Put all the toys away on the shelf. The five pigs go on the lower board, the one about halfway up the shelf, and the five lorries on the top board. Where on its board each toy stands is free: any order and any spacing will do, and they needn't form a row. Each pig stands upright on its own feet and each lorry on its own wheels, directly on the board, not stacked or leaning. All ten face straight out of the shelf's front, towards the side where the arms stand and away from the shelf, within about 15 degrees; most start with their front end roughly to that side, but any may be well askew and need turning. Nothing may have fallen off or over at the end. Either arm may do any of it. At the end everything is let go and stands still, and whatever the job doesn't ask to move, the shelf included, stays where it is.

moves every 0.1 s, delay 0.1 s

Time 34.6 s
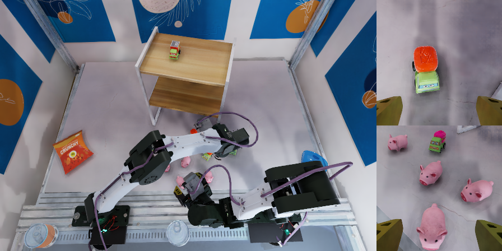C560 R496697303443540572578499562064 L514700350469573561587496549063

R498497501 L491503496499500506500
R498498500 L492499497499500505500
R498498500 L493499497500500504500
R498498499 L495499498500500503500
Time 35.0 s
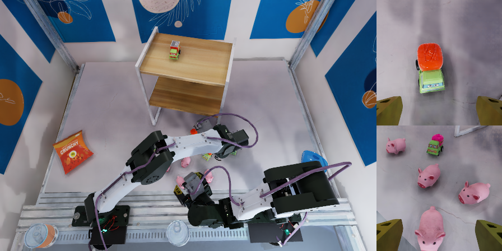C560 R496696304444539573579498561064 L513701349466573559587499550063

R498498499 L497499499
R498498499
R498498500
R498499500
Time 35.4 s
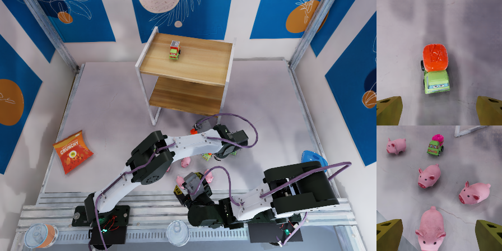C560 R496696303444538573579498561064 L512701349465573559587501550063

hold
hold
hold
hold
